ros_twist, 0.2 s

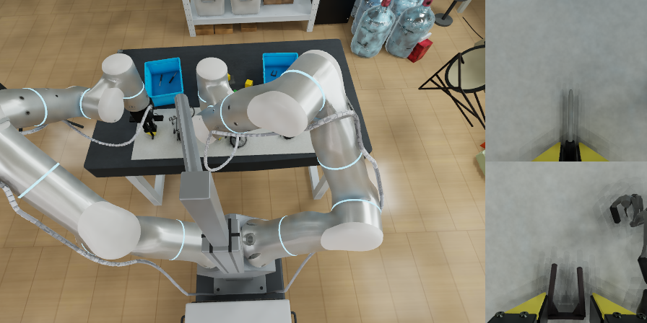R 449 78 21, 0 13 -99, 1 -99 -13, 26. L 489 354 14, 0 0 -100, 1 -100 0, 6. Camera -174 -47 1000, 45 1 -89, -3 -100 -2

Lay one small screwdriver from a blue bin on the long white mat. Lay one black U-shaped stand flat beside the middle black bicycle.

right_twist: {linear: {x: -0.001, y: -0.001, z: -0.002}, angular: {x: 0.00, y: 0.00, z: 0.00}}
right_gripper: {position: 0.000}
left_twist: {linear: {x: 0.000, y: 0.000, z: 0.000}, angular: {x: 0.00, y: 0.00, z: 0.00}}
left_gripper: {position: 0.000}
